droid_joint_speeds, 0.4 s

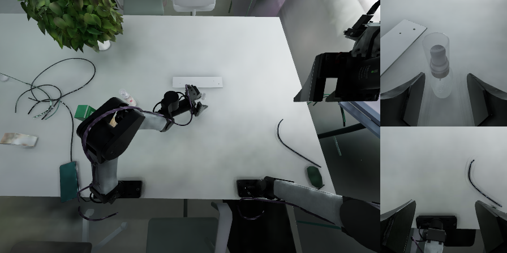R joints -11 85 110 -87 -5 -9, 274 -351 313, 46 0 -89, 0 -100 0, 87. L joints -35 131 61 62 26 3, 410 -70 54, 47 -88 -12, -88 -47 0, 60. Camera 90 -1 611, 31 0 -95, -1 -100 0

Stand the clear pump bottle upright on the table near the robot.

[0.00, 0.00, 0.00, 0.00, 0.00, 0.00, 0.00, 0.00, 0.01, 0.01, -0.01, 0.01, 0.00, 0.32]
